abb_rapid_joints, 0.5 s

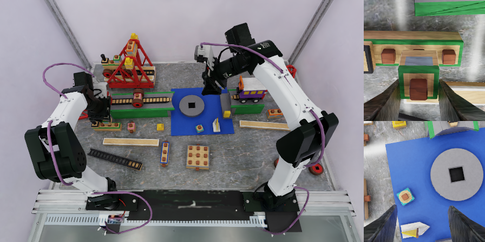R joints 23 106 113 -64 -41 -44, 354 -54 274, 12 77 -63, 99 -16 -2, 45. L joints 12 94 68 -44 5 12, 329 371 90, 35 0 -94, -1 -100 0, 31. Camera -110 4 850, 49 3 -87, 1 -100 -3
T_ROB_R: MoveAbsJ [22.6,106.0,113.2,-64.3,-41.1,-44.3], vmax, fine, tool0;
T_ROB_R: g_MoveTo 45.4;
T_ROB_L: MoveAbsJ [12.4,93.5,68.3,-44.5,4.5,11.7], vmax, fine, tool0;
T_ROB_L: g_MoveTo 31.2;

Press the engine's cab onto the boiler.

T_ROB_R: g_MoveTo 45.6;
T_ROB_L: MoveAbsJ [12.7,94.0,67.6,-44.1,4.5,11.9], vmax, fine, tool0;
T_ROB_L: g_MoveTo 17.7;
